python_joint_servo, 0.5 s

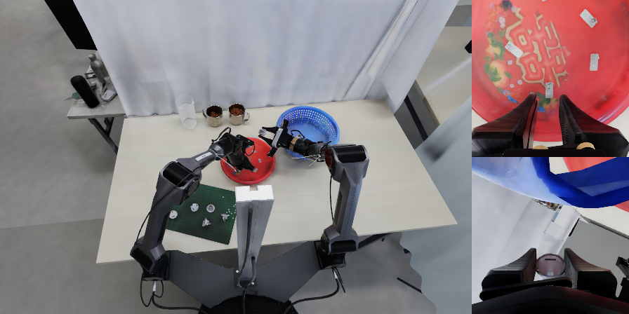R joints 1 121 -58 -60 -59 1, 467 -120 148, 61 76 -22, -75 48 -45, 33. L joints -40 128 -95 -1 50 1, 372 -12 52, 16 -14 -98, -63 -77 1, 26. Camera -161 35 972, 53 -3 -85, -6 -100 0
right.servo_j([0.020, 2.104, -1.019, -1.046, -1.038, 0.011])
right.gripper.move(0.033)
left.servo_j([-0.693, 2.234, -1.664, -0.022, 0.879, 0.014])
left.gripper.move(0.026)

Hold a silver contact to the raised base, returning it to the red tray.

right.gripper.move(0.000)
left.servo_j([-0.697, 2.290, -1.656, -0.023, 0.814, 0.011])
left.gripper.move(0.025)
